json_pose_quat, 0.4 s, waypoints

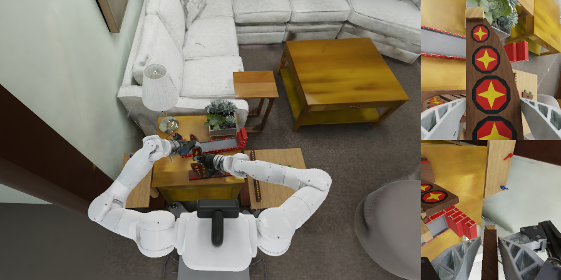R 415 90 297, 39 73 -56, -13 65 75, 27. L 465 100 309, 37 -58 -72, 11 -75 66, 57. Camera -98 8 1389, 50 1 -87, 0 -100 -1
{"right": {"position": [0.415, 0.090, 0.297], "rotation": [0.210, 0.027, 0.884, 0.418], "gripper": 0.027}, "left": {"position": [0.465, 0.100, 0.309], "rotation": [0.336, 0.921, 0.120, 0.159], "gripper": 0.057}}

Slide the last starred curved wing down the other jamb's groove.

{"right": {"position": [0.415, 0.092, 0.297], "rotation": [0.209, 0.025, 0.884, 0.418], "gripper": 0.000}, "left": {"gripper": 0.016}}
